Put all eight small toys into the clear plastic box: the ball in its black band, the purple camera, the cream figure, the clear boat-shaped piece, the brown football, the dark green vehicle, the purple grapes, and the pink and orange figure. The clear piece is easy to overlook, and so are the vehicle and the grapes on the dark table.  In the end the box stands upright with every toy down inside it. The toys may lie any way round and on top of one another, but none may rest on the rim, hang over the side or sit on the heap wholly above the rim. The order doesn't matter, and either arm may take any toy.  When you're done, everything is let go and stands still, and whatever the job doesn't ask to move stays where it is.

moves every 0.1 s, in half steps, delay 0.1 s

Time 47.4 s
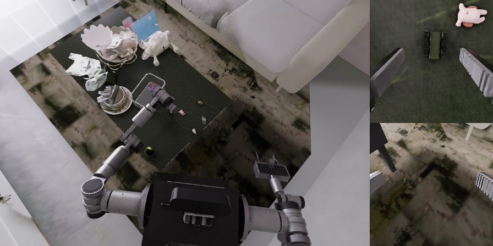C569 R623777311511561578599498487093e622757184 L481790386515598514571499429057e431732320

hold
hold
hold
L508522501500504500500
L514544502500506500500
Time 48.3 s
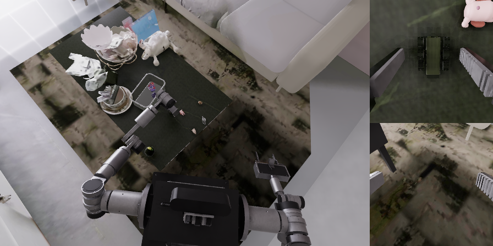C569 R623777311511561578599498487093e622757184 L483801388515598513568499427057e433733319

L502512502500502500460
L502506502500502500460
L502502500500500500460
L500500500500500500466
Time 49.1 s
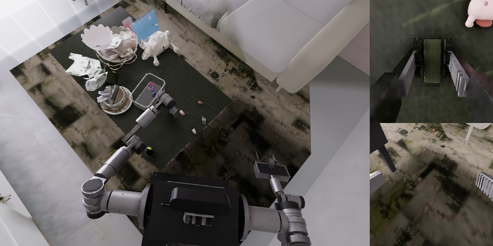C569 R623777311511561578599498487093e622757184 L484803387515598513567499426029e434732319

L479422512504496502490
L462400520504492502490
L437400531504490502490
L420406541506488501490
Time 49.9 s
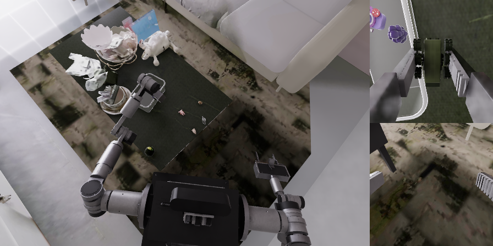C569 R623777311511561578599498487093e622757184 L458772401510597521577506436029e421721326

L399546555506486501490
L411576552506486501490
L436592539504488504490
L459594529504490502490
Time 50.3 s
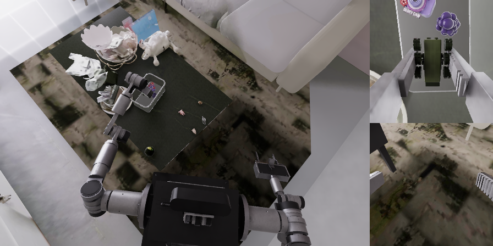C569 R623777311511561578599498487093e622757184 L438783413506596526583509445029e414721326

L478578517502494500490
L489560511
L495538507
L498522504500498502490
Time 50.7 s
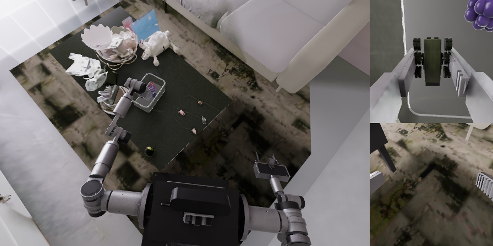C569 R623777311511561578599498487093e622757184 L432799416505596527585510448029e415722326

L500512502502498502514
L500506500500500500513
L498504500500500500510
hold
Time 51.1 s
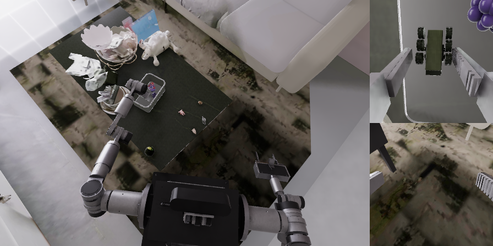C569 R623777311511561578599498487093e622757184 L433801416504596528585511449041e417722326

hold
hold
hold
L501478492498498498500
L500456484
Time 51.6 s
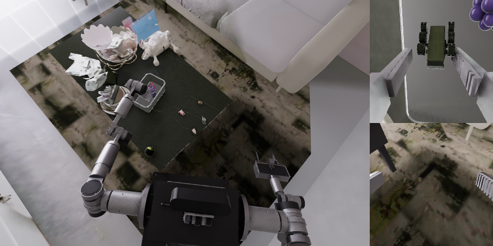C569 R623777311511561578599498487093e622757184 L433800416504596528585511449041e416723325

L509428471498496500500
L514412458494492499500
L536410444492490499500
L555408434492488499500
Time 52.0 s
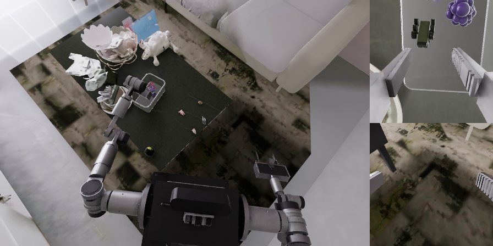C569 R623777311511561578599498487093e622757184 L436785409504597525588509453041e414724325

L574428426492486497500
L586446422492484497500
L596464425490486497500
L601478427490486497500
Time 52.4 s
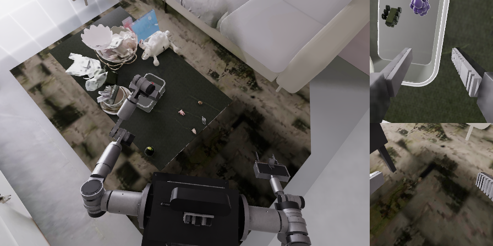C569 R623777311511561578599498487093e622757184 L452770394503598519593504463041e421725324

L607490426489486495500
L611500426489484495500
L609512430490484497510
L606518434490486497510
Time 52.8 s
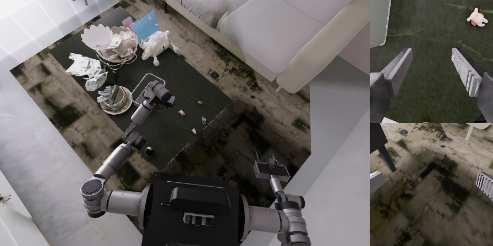C569 R623777311511561578599498487093e622757184 L474768378504599511597499475044e436727321

L607526434490486497511
L611530432490486497507
L610536436490488497505
L604542440492488497500
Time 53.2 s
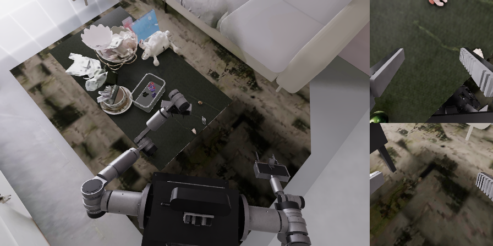C569 R623777311511561578599498487093e622757184 L497774364505600504599496486058e452728315

L597550445494490497500
L593556448494492497500
L565552465496494498500
L538544480498496498500
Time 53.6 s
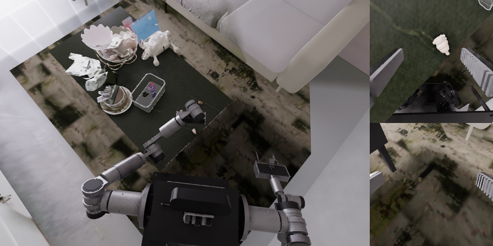C569 R623777311511561578599498487093e622757184 L517785353507600500600493494059e463728309

L515522492
L504506498
hold
hold
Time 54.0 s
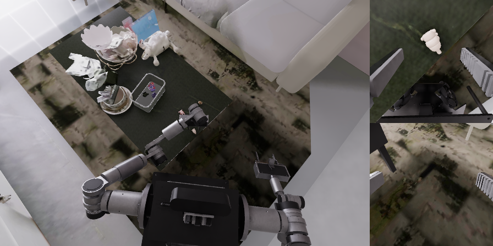C569 R623777311511561578599498487093e622757184 L519790351507600498600493496059e465729307

L500520502496478500495
L503540506494454501495
L505550506496460500500
L506554501496472498500
L502542500498486500500e490506505
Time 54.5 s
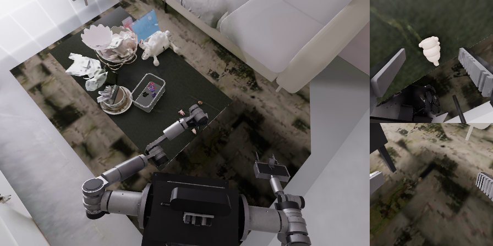C569 R623777311511561578599498487093e622757184 L520798353507600498597493521055e466729306

L502526500e489504509
L500514500500500500460
L500506500500498500460
L500502500500500500460
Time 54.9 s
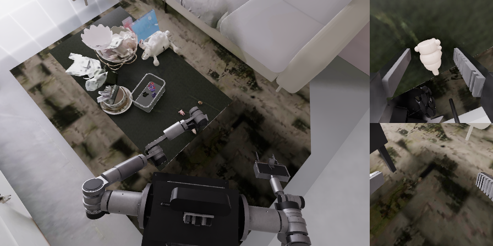C569 R623777311511561578599498487093e622757184 L521803352507600497597494525038e465730306

L500500500500500500469
L500500500500500500479
L500500500500500500479
L492480505500500500479
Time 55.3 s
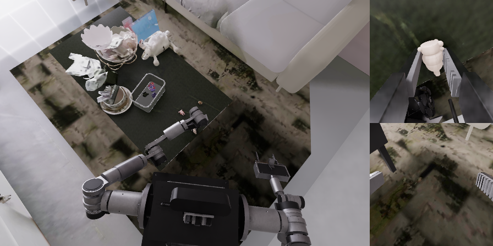C569 R623777311511561578599498487093e622757184 L521803352507600497596494526021e464730307

L485458510
L463440528504500500490
L442428542
L421428555504498502490
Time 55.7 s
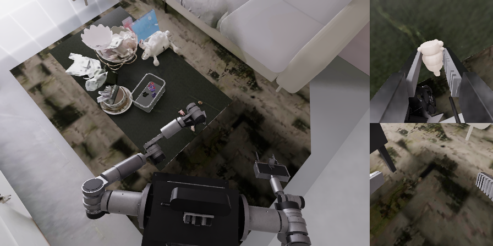C569 R623777311511561578599498487093e622757184 L515793356508600498596493525021e461729309

L412426562506498501490
L406434564508500501490
L407440566508500501490
L403444569506498503490e442470539
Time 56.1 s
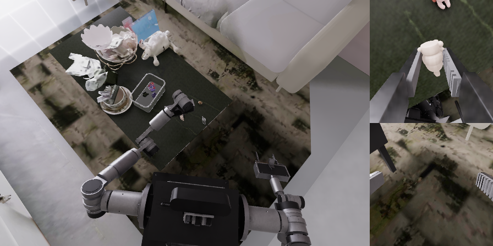C569 R623777311511561578599498487093e622757184 L497779369507600503596493525021e451726316

L401444571506498503490
L399450571508498501490
L401458569508498501490
L397472574508498501490
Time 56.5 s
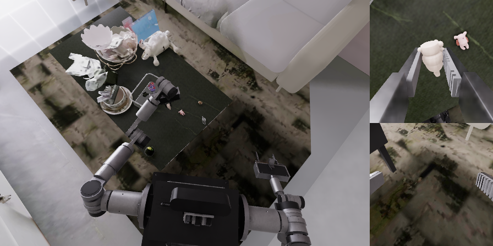C569 R623777311511561578599498487093e622757184 L476768384505600508596493526021e439720324

L392482578508500501490
L397512574508498501490
L405536569508498501490
L427578552506500501490
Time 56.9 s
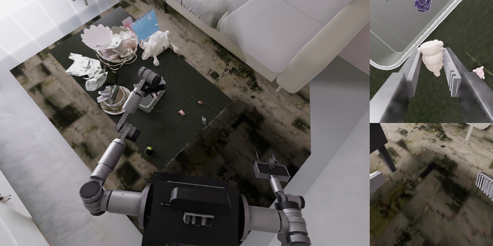C569 R623777311511561578599498487093e622757184 L455767400505599515596492525021e428715327

L446608538506498501490
L470614519
L485606510502500502490
L494578505
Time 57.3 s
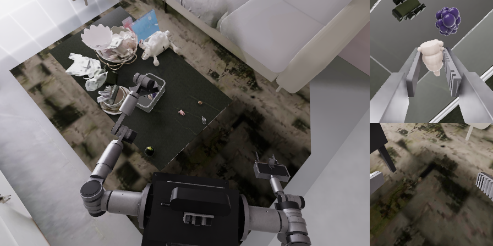C569 R623777311511561578599498487093e622757184 L445788407504598518596491526021e423720326

L498558500
L502536500
L502522500502500500490e507516493
L500512500502500500514e505514493
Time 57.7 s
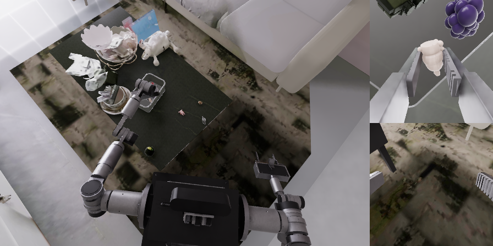C569 R623777311511561578599498487093e622757184 L444799407503598519596492526021e423724325

L500508498500500500513
L502504500500500500509
hold
hold
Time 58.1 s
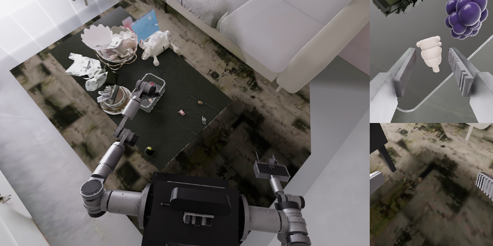C569 R623777311511561578599498487093e622757184 L445801407503598520596492526033e424725324

hold
hold
L500476502
L500452504
L508414503502500504500
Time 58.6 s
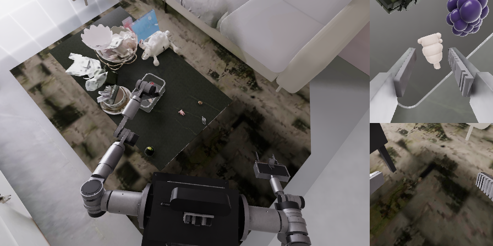C569 R623777311511561578599498487093e622757184 L445798407503598519596492526033e424725324

L516386500504500504500
L541384489506500503500
L560394479507498505500
L590428462507500505500
